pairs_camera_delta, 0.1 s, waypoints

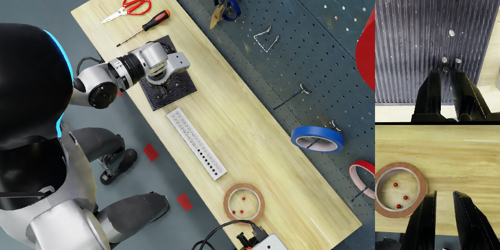R 171 259 727, 55 -22 80, 61 76 -21, 17. L -68 -104 920, 9 29 95, 51 80 -30, 11. Camera 873, 0 -28 -96

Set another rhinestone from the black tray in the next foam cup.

R: position x=+0 y=+0 z=+0 rotation rx=+0.3 ry=+0.1 rz=+0.0 grip=-1 | L: position x=+0 y=+0 z=+0 rotation rx=+0.1 ry=-0.1 rz=+0.1 grip=-11
